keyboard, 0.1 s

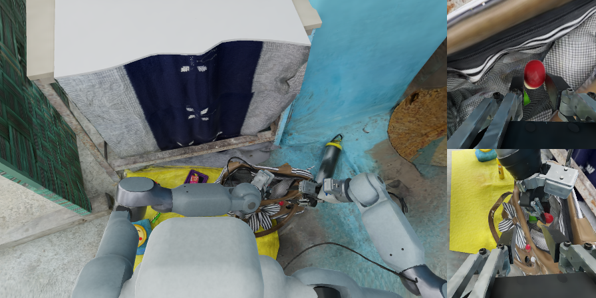R 246 1184 364, -63 76 17, 12 -11 99, 38. L 182 1313 445, 33 84 43, 80 -1 -60, 27. Camera 1483, 1 91 42, 100 -1 0

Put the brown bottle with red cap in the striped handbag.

R> x1 L> d1 f5 w2 x15
